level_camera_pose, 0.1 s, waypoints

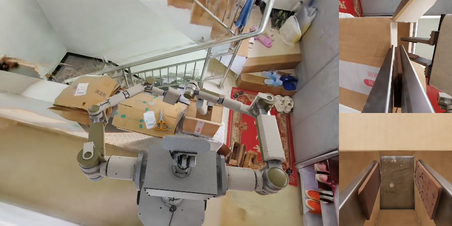R 288 1114 617, 45 88 -12, -23 -1 -97, 38. L 152 1100 679, 93 29 -22, 28 -96 -7, 0. Camera 1360, 2 88 48, 100 -2 0
R572779404545588488477499403038 L538775420593529478528404493000

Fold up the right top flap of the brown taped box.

R574781404545589489477500403037 L538775420593530479529404493000
